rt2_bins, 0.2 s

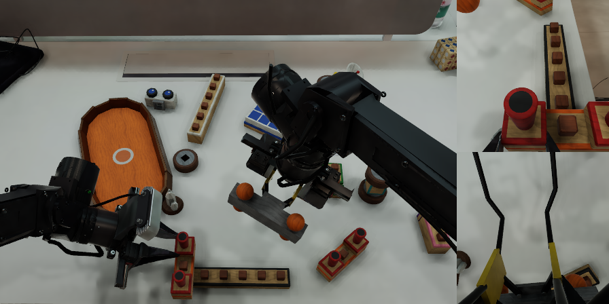R 355 -77 153, 24 9 -97, -50 -84 -20, 54. L 295 106 62, 1 -86 -51, -100 0 -1, 31. Camera -1 3 698, 61 1 -79, 0 -100 -2

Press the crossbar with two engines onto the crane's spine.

0 128 128 128 129 128 128 139 128 128 128 128 128 128 201
